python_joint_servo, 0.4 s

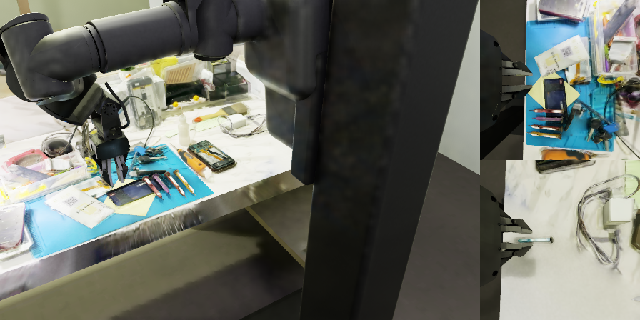R joints -40 -59 78 -118 -129 28 -70, 254 -184 47, 0 1 -100, 5 -100 -1, 22. L joints -94 95 -122 -121 123 49 45, 222 385 107, 0 1 -100, 0 -100 -1, 21. Camera -776 635 807, 71 -44 -55, -52 -85 0
right.servo_j([-0.706, -1.031, 1.360, -2.065, -2.251, 0.494, -1.218])
right.gripper.move(0.022)
left.servo_j([-1.635, 1.656, -2.129, -2.114, 2.151, 0.862, 0.789])
left.gripper.move(0.021)

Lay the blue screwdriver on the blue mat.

right.servo_j([-0.703, -1.029, 1.368, -2.040, -2.238, 0.503, -1.201])
right.gripper.move(0.021)
